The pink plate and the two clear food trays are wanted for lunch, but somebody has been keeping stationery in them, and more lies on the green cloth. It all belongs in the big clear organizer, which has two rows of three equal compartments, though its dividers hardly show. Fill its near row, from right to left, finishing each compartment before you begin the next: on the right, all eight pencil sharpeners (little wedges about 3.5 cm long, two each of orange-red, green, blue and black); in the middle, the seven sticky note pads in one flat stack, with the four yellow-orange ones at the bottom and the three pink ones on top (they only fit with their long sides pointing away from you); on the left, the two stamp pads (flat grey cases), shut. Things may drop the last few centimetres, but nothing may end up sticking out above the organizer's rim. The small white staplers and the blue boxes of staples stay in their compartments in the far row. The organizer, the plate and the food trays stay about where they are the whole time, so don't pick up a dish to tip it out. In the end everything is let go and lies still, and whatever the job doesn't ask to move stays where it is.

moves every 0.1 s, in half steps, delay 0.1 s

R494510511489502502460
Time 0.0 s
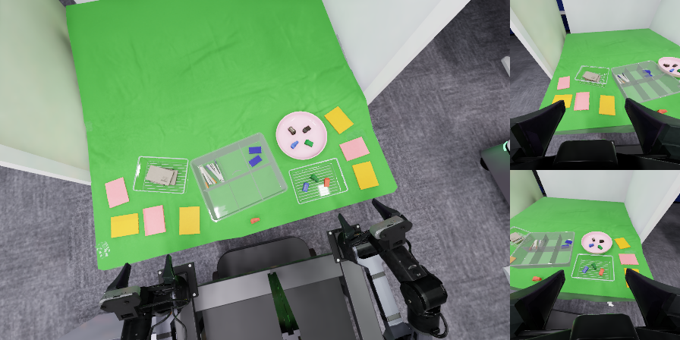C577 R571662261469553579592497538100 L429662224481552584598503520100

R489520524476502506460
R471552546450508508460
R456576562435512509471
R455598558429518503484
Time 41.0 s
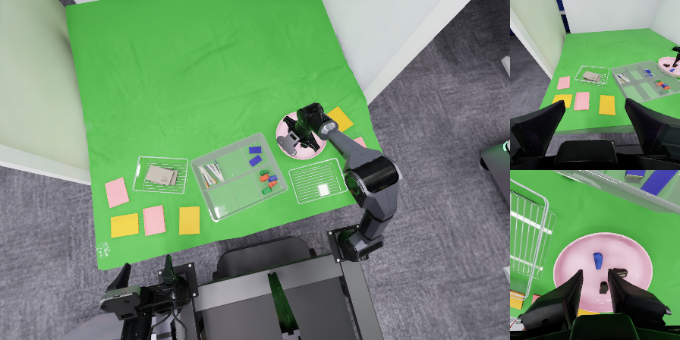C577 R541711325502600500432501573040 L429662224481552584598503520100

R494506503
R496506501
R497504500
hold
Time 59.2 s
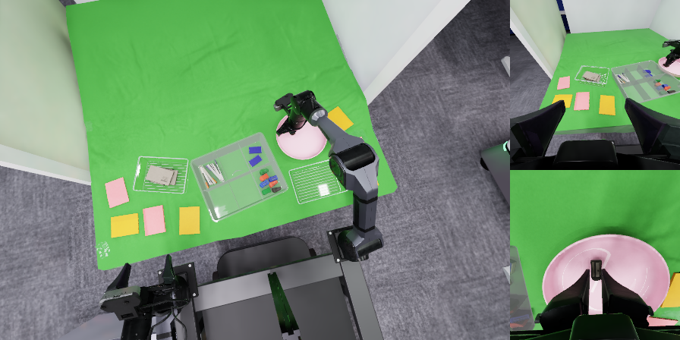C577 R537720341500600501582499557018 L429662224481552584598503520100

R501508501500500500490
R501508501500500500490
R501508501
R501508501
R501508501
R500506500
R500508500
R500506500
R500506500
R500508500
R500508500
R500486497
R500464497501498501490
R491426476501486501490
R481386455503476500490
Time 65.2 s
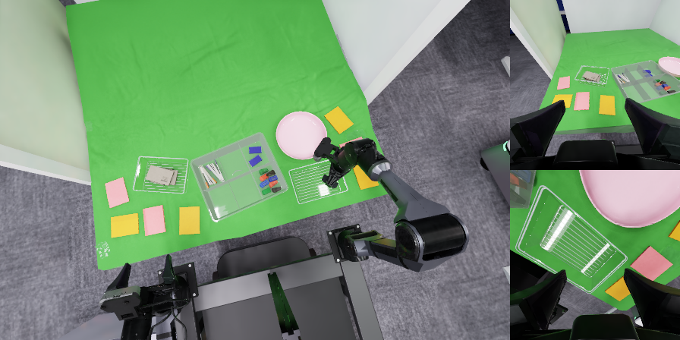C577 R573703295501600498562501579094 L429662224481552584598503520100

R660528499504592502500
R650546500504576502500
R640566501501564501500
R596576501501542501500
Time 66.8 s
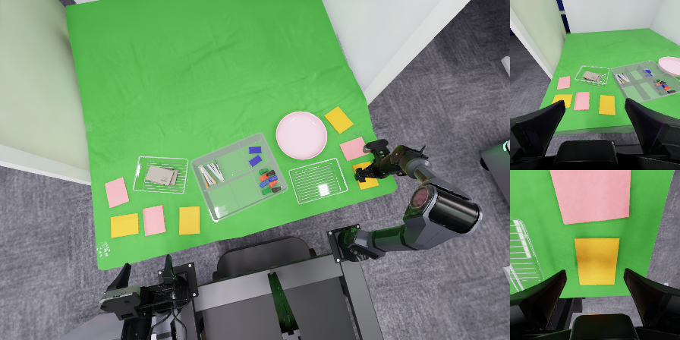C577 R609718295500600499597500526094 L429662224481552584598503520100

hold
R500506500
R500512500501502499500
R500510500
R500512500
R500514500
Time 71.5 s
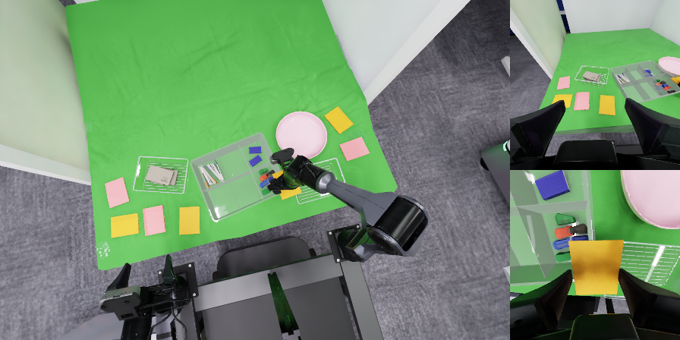C577 R526708283499600500593501537075 L429662224481552584598503520100

R344486478501494499490
R349488478500494497490
R380490482
R409492484
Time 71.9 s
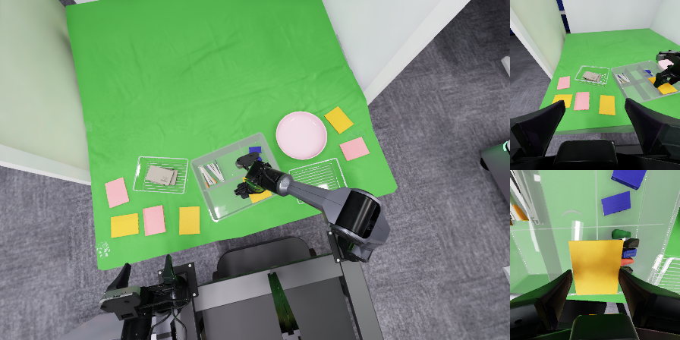C577 R499708279499600500591501540075 L429662224481552584598503520100

R452490490
R480486496
R497484500
R499484501
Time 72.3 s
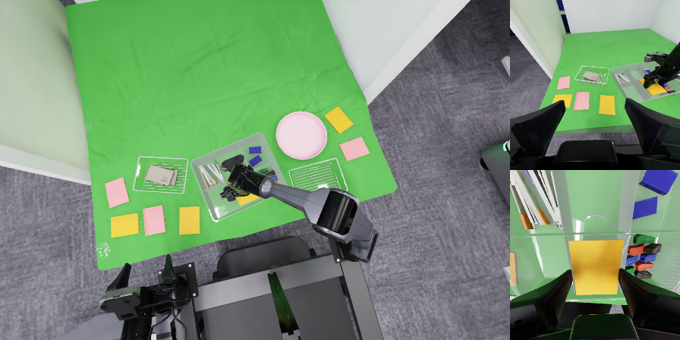C577 R491710277500600500591500541075 L429662224481552584598503520100

R499484501
R499484501
R500486503
R501490501
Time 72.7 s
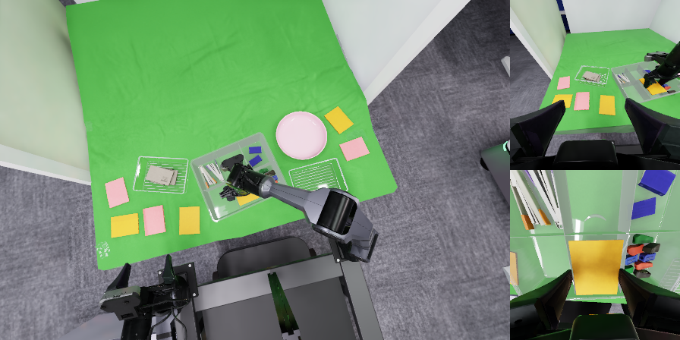C577 R491709278501600500591500541075 L429662224481552584598503520100

R501494501
R499494501
R499494501
R499496501
hold
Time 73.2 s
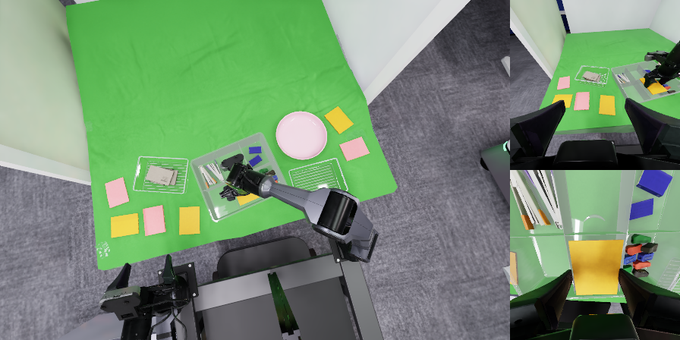C577 R491708278501600500591499541075 L429662224481552584598503520100

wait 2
R501504499500498503490
R504510499
R504520499
R503530497
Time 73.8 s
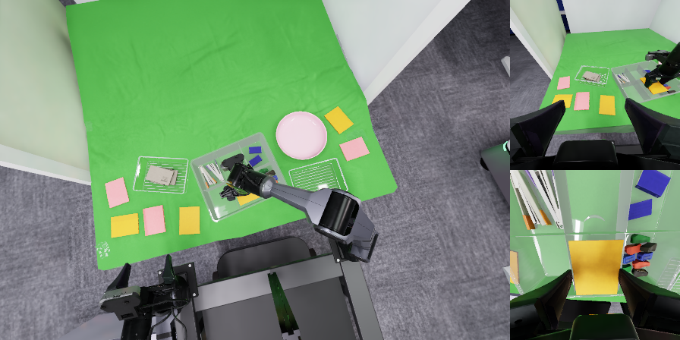C577 R491708278501600500591499541075 L429662224481552584598503520100

R501534499
R501536499
R501536499
R501534499
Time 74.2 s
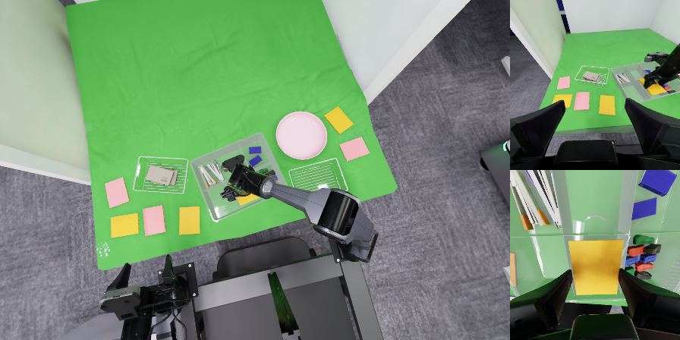C577 R491710278499600501591500541075 L429662224481552584598503520100

R503526497
R504522499
R506520497
R506518497
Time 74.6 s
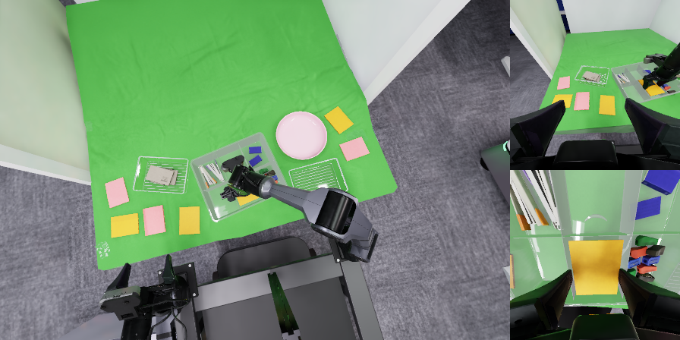C577 R491712278499600501591501541075 L429662224481552584598503520100

R506518497499500499514
R504518499499500499505
R504516499
R501512499
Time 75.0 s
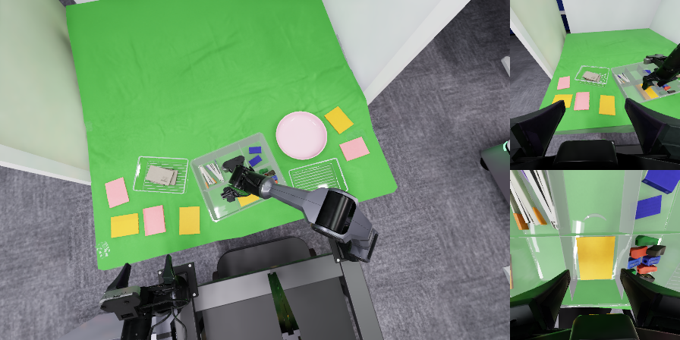C577 R491713278499600501591500541081 L429662224481552584598503520100

R501506499
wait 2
R501480499
R503458500
R521442514
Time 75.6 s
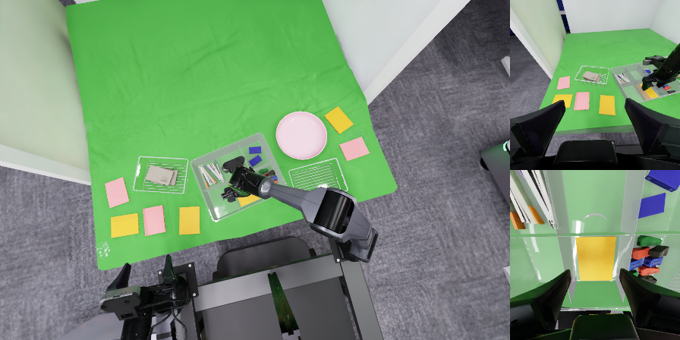C577 R491714277500600500591500542080 L429662224481552584598503520100

R538426530501498501500
R577442563501496501516
R611464585501496499516
R632484599500494497509
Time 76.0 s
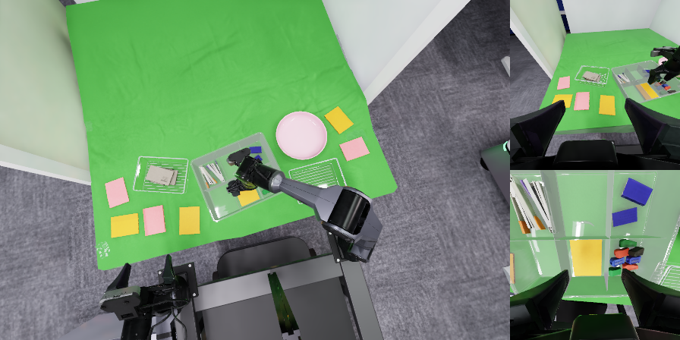C577 R499705284499600501590501543090 L429662224481552584598503520100

R637490605501492499500
R633490609504488502500
R631488610506486503500
R630488609506486503500
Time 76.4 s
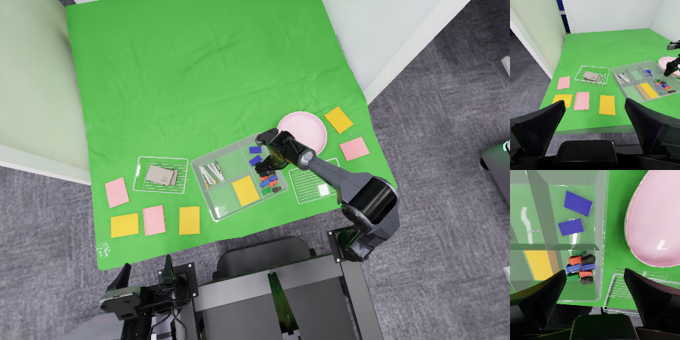C577 R522705301501600499589500545095 L429662224481552584598503520100

R631488610506486503500
R631488610506486500500
R627488614507486502500
R627494614506486500500
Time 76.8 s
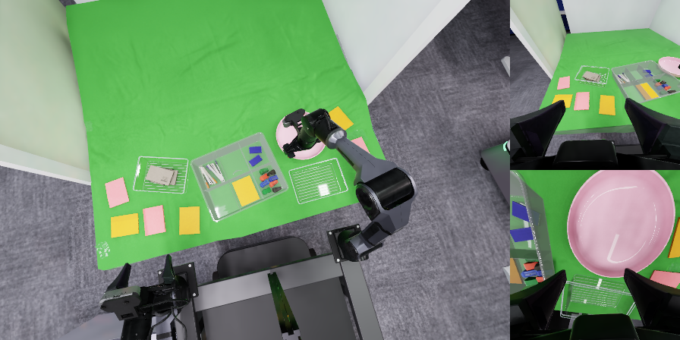C577 R545705319500600501586499551095 L429662224481552584598503520100

R629498613503486500500
R630504609501488499500
R630510606501490499500
R623526601500490500500
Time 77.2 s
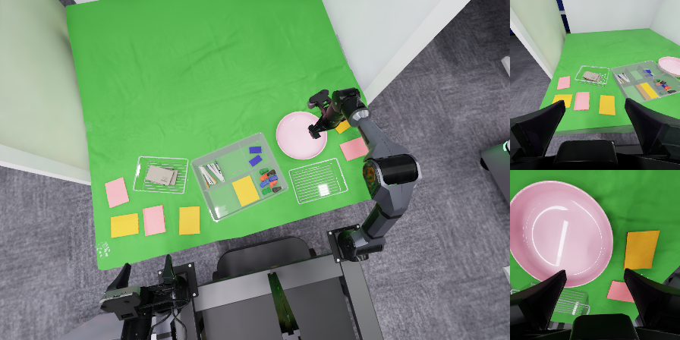C577 R567707339501600503583498556095 L429662224481552584598503520100

R616540597500492500500
R582550568497494503500
R548554543494496503500
R516532520494498503500
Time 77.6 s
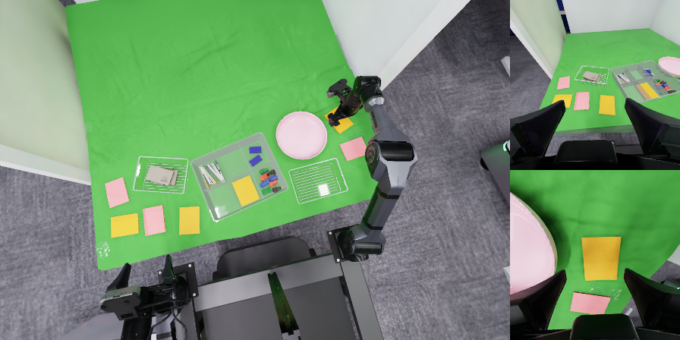C577 R586715353501600502581498559095 L429662224481552584598503520100

R498510510
R491492505
R490486504
R488486505
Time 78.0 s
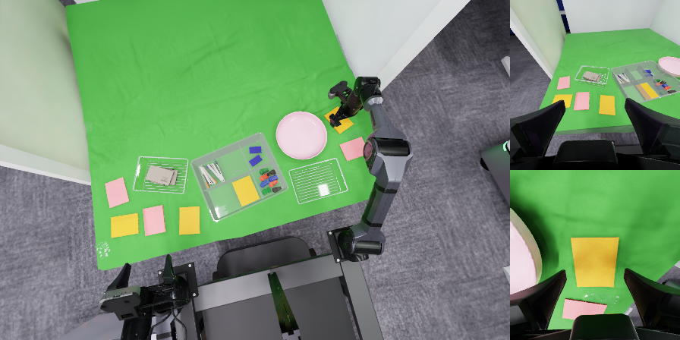C577 R588720354501600500580499560095 L429662224481552584598503520100

R488486505
R490488504
R494492503
R496494501
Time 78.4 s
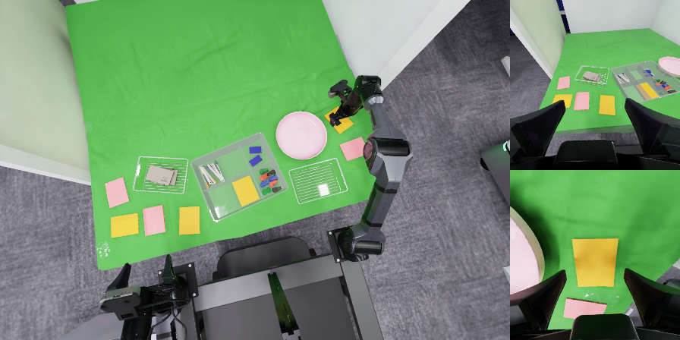C577 R588719354500600500580500560095 L429662224481552584598503520100

R499494501
R500496500
hold
hold
hold
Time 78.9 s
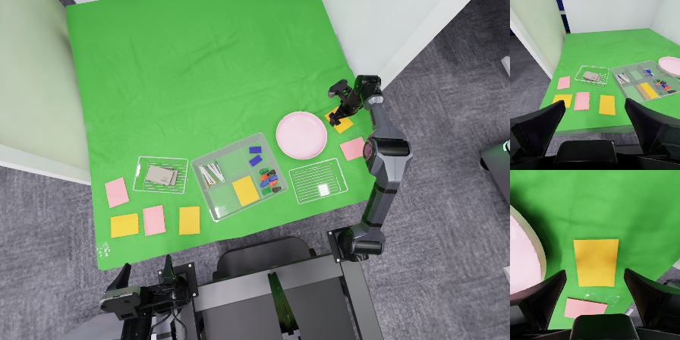C577 R587718355500600500580500560095 L429662224481552584598503520100

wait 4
R500508500
R500514497
R500516497
R500520497500502500500
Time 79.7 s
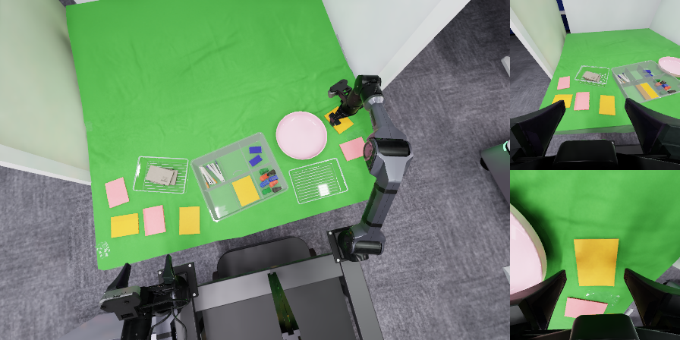C577 R587718354500600500580500560095 L429662224481552584598503520100

R501522501
R500520503
R500522503
R500526503
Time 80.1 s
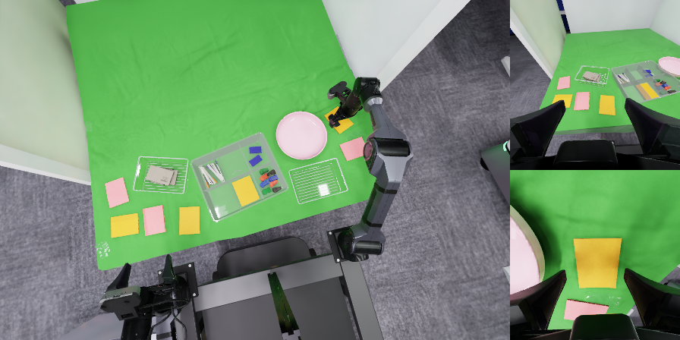C577 R587720354500600500580500560095 L429662224481552584598503520100

R501526501
R500530500
R500530500
R500526500
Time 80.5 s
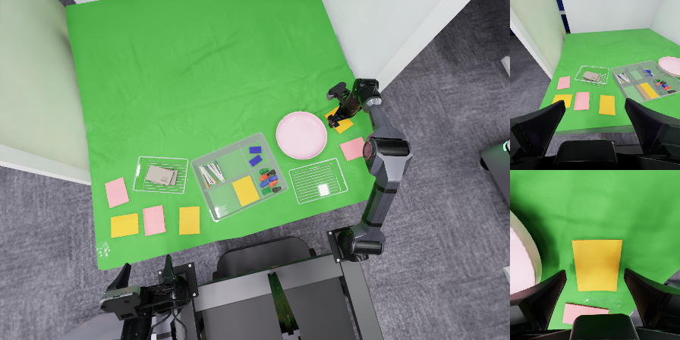C577 R587722354500600501580500560095 L429662224481552584598503520100

R500526500
R500528500
R500526500
R500528500
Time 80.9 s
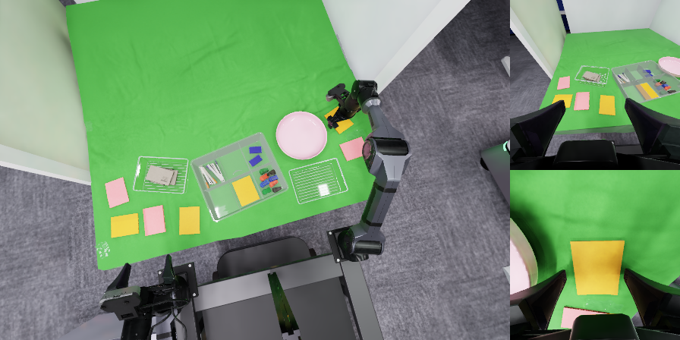C577 R587724354500600501580500560095 L429662224481552584598503520100

R500500500
hold
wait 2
R500504503500500500472
R500502503500500500472
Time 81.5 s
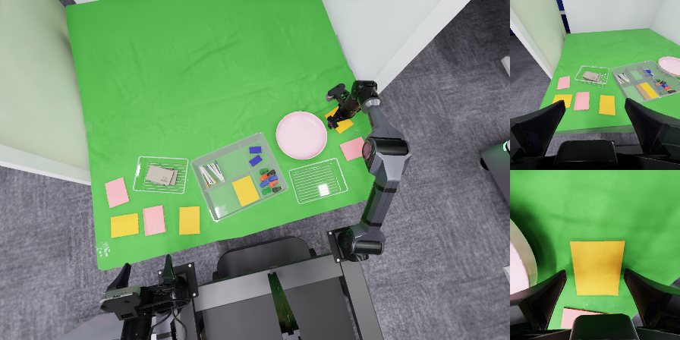C577 R587724354500600501580500560089 L429662224481552584598503520100

R501502501500500500484
R500504500500500500493
R500504500500500500493
R500502500500500500493
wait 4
R497484497
R495464494
R471434475503502500490
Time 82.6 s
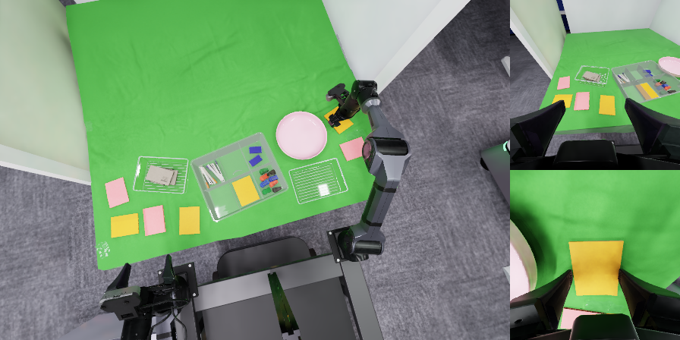C577 R587724354500600501580500560075 L429662224481552584598503520100

R448406458
R414410433503504500490
R390428414
R378458397499506501490
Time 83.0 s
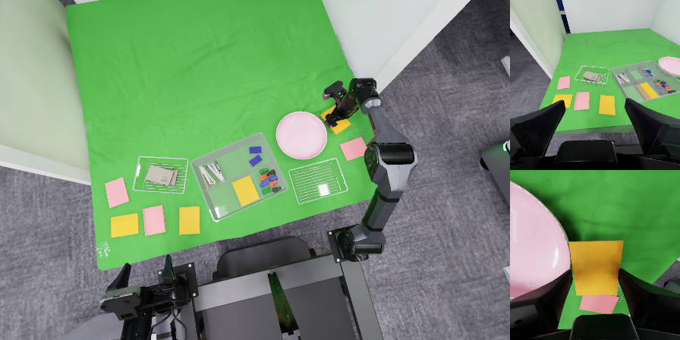C577 R577712347500600502581499558075 L429662224481552584598503520100

R375476397500508500490
R377486402503510500490
R375492403504512502490
R376494404504512502490
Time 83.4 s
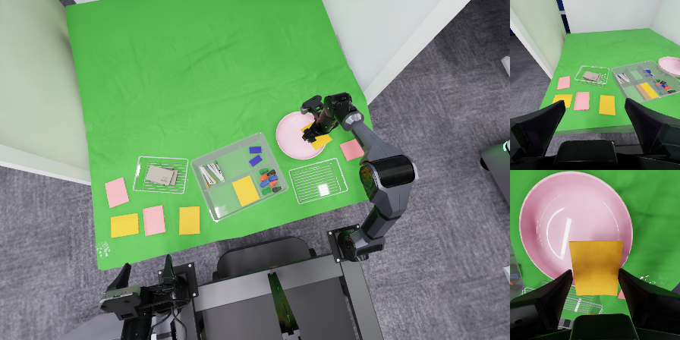C577 R556708329499600499583501555075 L429662224481552584598503520100

R376494404503512500490
R376494404503510500490
R378494403503510500490
R378496403503510500490
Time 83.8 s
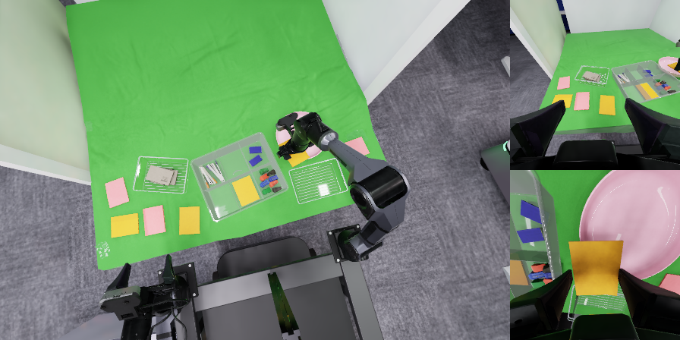C577 R534708312499600498586501550075 L429662224481552584598503520100

R378496403503512500490
R378496403503512500490
R379496405503510500490
R381498409503508500504
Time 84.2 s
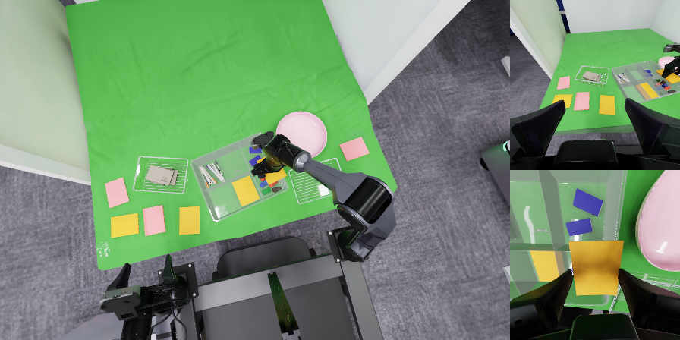C577 R513707295499600499589501545075 L429662224481552584598503520100

R385500410503508497500
R408502427502506496490
R431504443
R466502472
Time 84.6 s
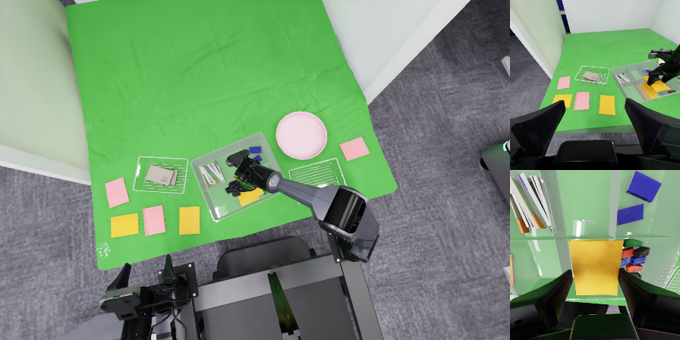C577 R493708280499600500591502542075 L429662224481552584598503520100

R490500493
R504498504
R507498507
R505498509
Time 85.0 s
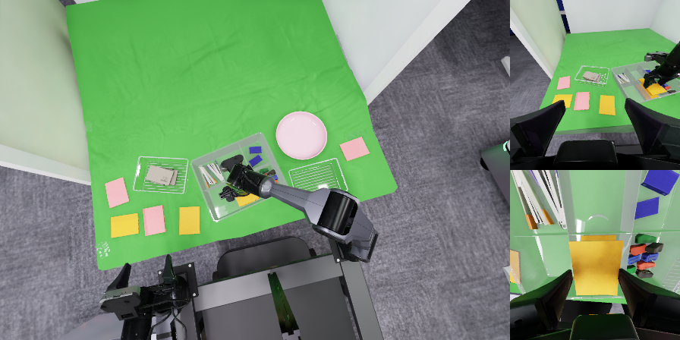C577 R490709277499600499591501541075 L429662224481552584598503520100

R505498506
R505498506
R504498504
hold
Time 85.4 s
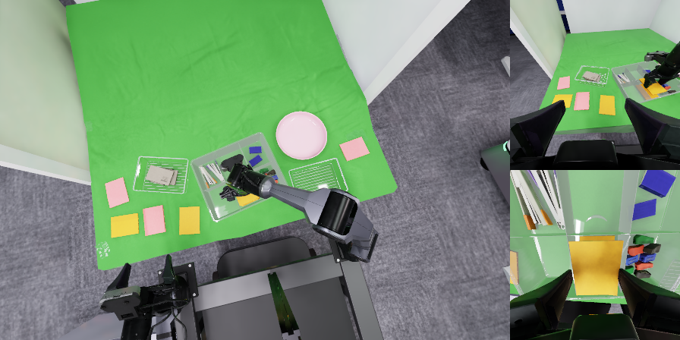C577 R491708278500600500591500542075 L429662224481552584598503520100

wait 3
R501504501
R503510500500498503490
R503518500
R503526497
R499528499
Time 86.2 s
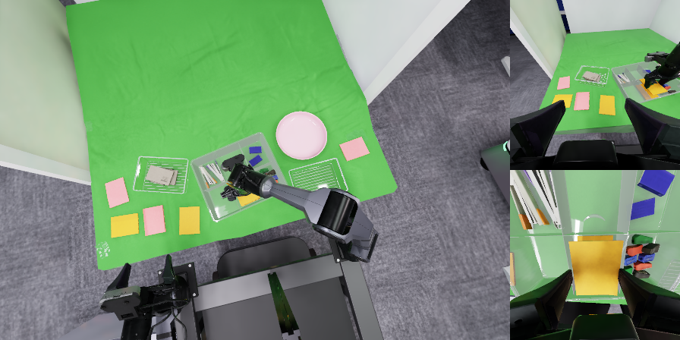C577 R491709278501600500591499542075 L429662224481552584598503520100

R499530499
R499528499
R499526499
R499518499500498500504
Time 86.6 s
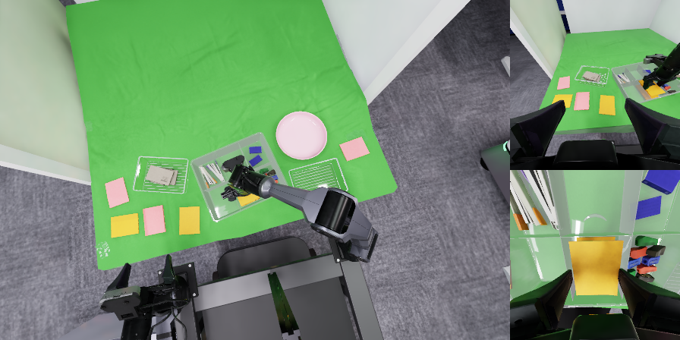C577 R491712278500600500591500542075 L429662224481552584598503520100

R501514499500498500490
R501512499500498500493
R501510499500498500493
R501510499500500500505
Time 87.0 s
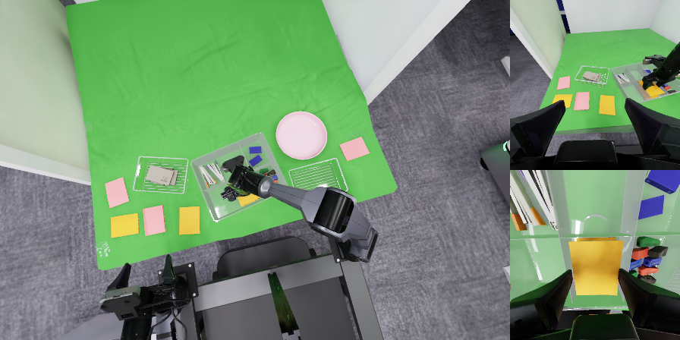C577 R491713278500600500591500542075 L429662224481552584598503520100

R500510497500498500505
R501510499
R500506497
R499504499
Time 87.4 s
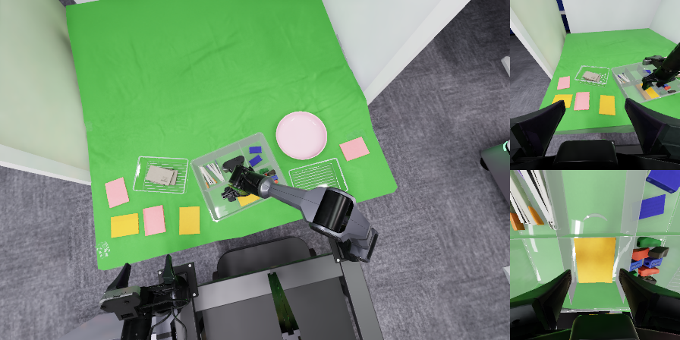C577 R491714278500600501591499542078 L429662224481552584598503520100

hold
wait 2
R499480499 L501514513492502497495
R500462497 L503526527483504494495
R520452506500504500500 L506566551462508486500
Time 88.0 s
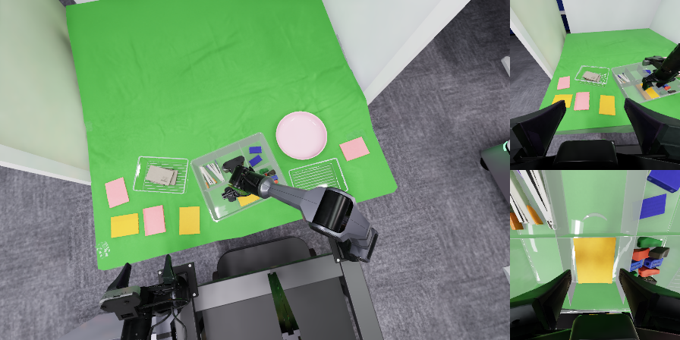C577 R491714278500600501591499542078 L429663224481551584598503520097

R536442516499510501500 L513604573441512478500
R581456532499526501517 L524648567425514474500
R624476546499538499517 L530672554417512475500
R651490554497554497509 L532678552409510481500
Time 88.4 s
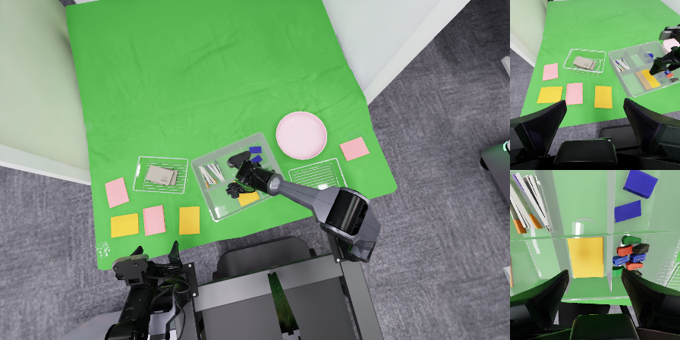C577 R499708281500600501593500537090 L431677233492573568599499513095

R655494561499564501500 L530672556401508488500
R653492566500574503500 L527662562408506495500
R655492564501578504500 L523654563418506500500
R653490563503584503500 L518628552439504502500
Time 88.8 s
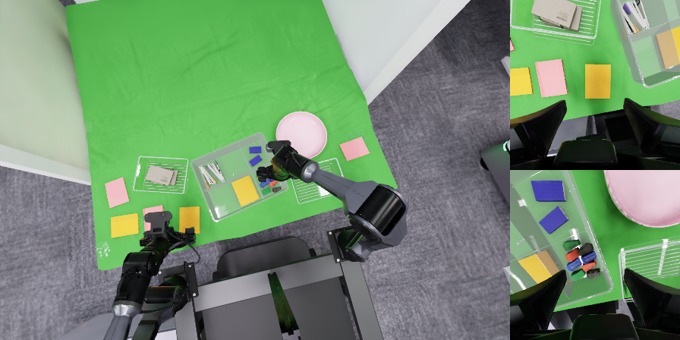C577 R525708291502600499600498503095 L436702243501597525600497509095

R655492561501586501500 L514608533453504502500
R655492561500588503500 L508574512469502502500
R655494561500588503500 L503550494479502501500
R655496561501586504500 L501536486484502501500
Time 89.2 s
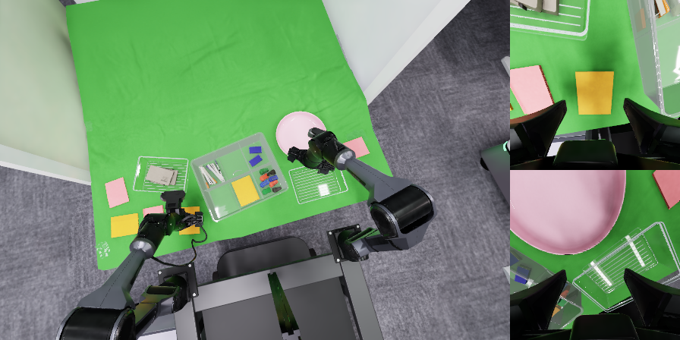C577 R551708302502600499590498457095 L438714250501600506600499508095

R653500560503584503500 L501532483484502501500
R652504561503578503500 L501532480484500501500
R650510565501572501500 L501532480484500501500
R646522567503562503500 L501526483487502501500
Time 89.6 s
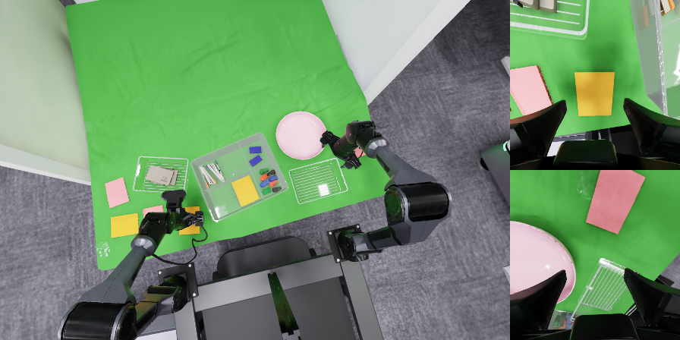C577 R578709312502600499563498422095 L438716250501600505600499508095

R640534564501554501500 L500518489490502501500
R603544547501538501500 L502510493
R567550534503524503500 L500504497
R530532521503514503500
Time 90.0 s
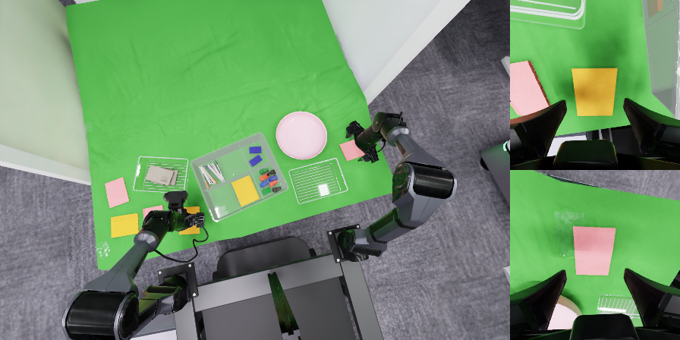C577 R599716320501600498540498409095 L438718248500600500600500508095

R511512515503508503500
R502498511504506502500
R501492510
R500492508
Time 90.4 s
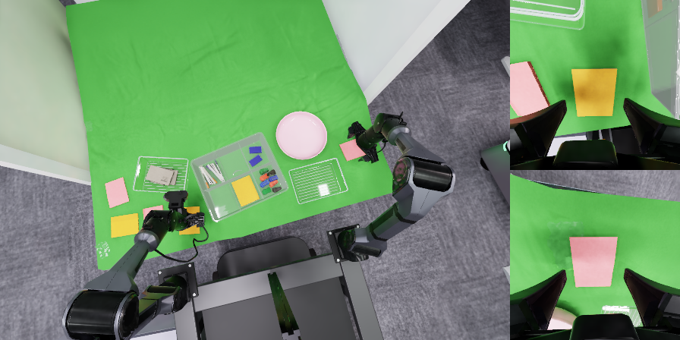C577 R601720322501600499538498407095 L438718249500600500600500508095

R500492506
R500494506
R501494504
R501494504
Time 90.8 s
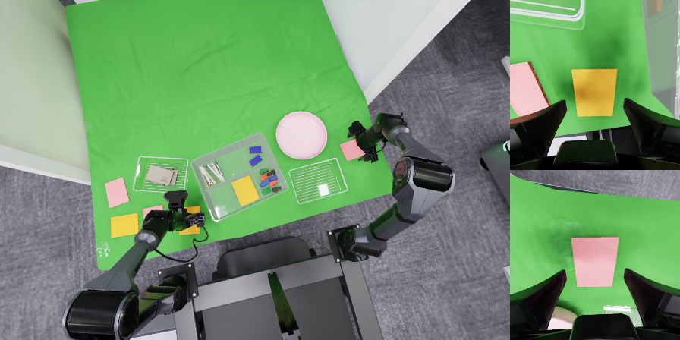C577 R601720322500600499537499407095 L438718249500600500600500508095

R501496501
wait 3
L500506497
L502512496
L502514496
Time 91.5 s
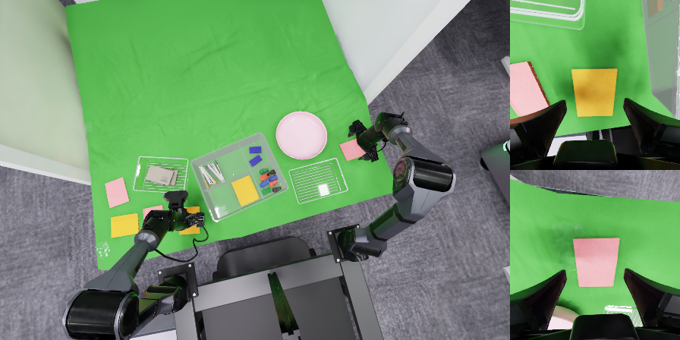C577 R601719323500600500536500407095 L438719249500600500600500508095

L502516493
L502518493
L503516492
L502518493
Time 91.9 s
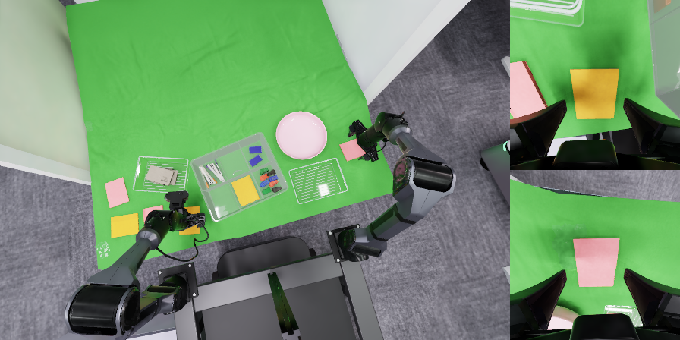C577 R601719323500600500536500407095 L438721248500600499600500508095

L502518493
L500516494
L502516496
L502518496
